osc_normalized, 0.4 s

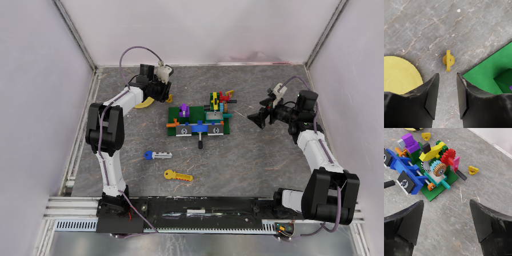R 345 -220 189, 61 73 -29, 77 -64 0, 81. L 503 170 75, 59 -38 -71, -55 -83 -1, 29. Camera -160 0 962, 48 4 -88, 2 -100 -3

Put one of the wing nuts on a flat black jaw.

[-0.004, 0.001, 0.003, 0.003, 0.000, 0.003, -0.87, 0.035, -0.019, -0.083, 0.000, 0.000, 0.000, 0.34]
